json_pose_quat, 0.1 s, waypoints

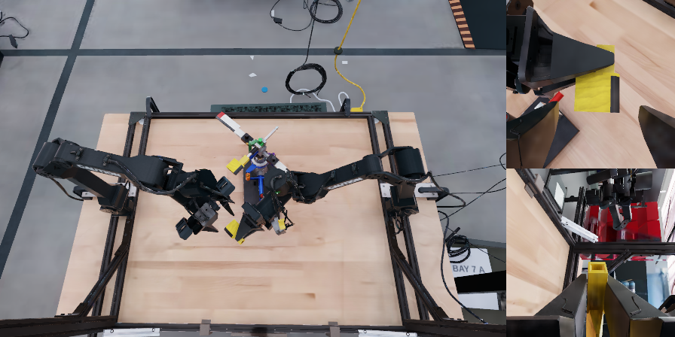R -132 51 180, -69 69 -21, -8 22 97, 12. L -96 96 216, -28 -55 -79, -68 69 -24, 56. Camera -300 -2 1023, 40 2 -92, 1 -100 -2
{"right": {"position": [-0.132, 0.051, 0.180], "rotation": [0.272, 0.262, -0.733, -0.566], "gripper": 0.012}, "left": {"position": [-0.096, 0.096, 0.216], "rotation": [0.236, 0.323, -0.889, 0.223], "gripper": 0.056}}

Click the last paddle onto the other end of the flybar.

{"right": {"rotation": [0.273, 0.256, -0.735, -0.565], "gripper": 0.000}, "left": {"position": [-0.096, 0.099, 0.219], "rotation": [0.235, 0.324, -0.889, 0.223], "gripper": 0.057}}
